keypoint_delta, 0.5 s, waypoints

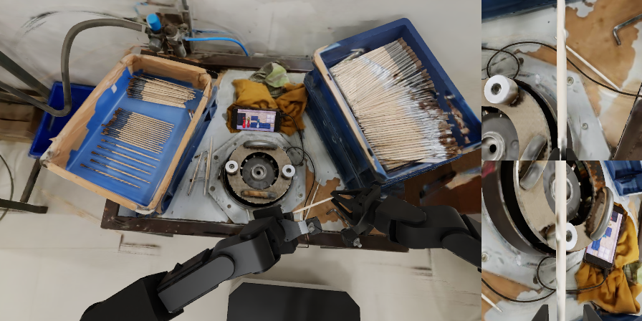R 235 680 114, -63 63 45, -24 -72 66, 18. L 119 678 70, 51 74 44, 33 30 -89, 3. Base. Camera 886, 1 96 29, 100 -1 0

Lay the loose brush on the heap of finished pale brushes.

R499504501495489510504515486 L500500500498498504501500496 B500500500
